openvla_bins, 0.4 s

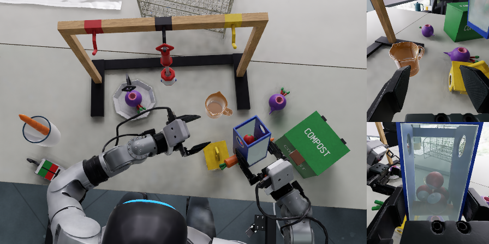R 154 54 787, -50 -80 34, 86 -48 15, 60. L 46 22 869, 90 -26 36, 35 91 -23, 65. Camera 927, 0 -25 -97

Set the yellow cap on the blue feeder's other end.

128 128 128 128 128 128 60 130 153 124 127 128 146 205
